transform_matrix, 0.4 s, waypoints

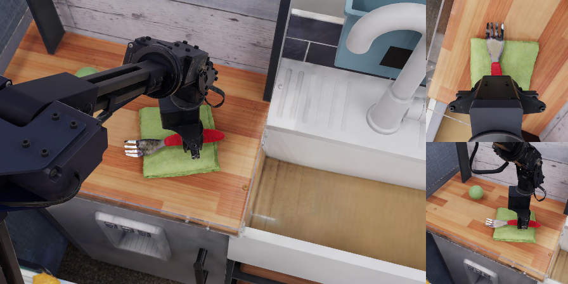R 299 -47 161, -4 1 -100, 88 47 -3, 20. Camera 22 -165 744, 43 13 -90, 30 -95 0
matrix: -0.470 0.882 -0.041 0.299 0.882 0.471 0.009 -0.047 0.027 -0.032 -0.999 0.161; gripper: 0.020

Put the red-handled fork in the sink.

matrix: -0.266 0.964 -0.006 0.304 0.964 0.266 0.007 -0.094 0.008 -0.004 -1.000 0.204; gripper: 0.000
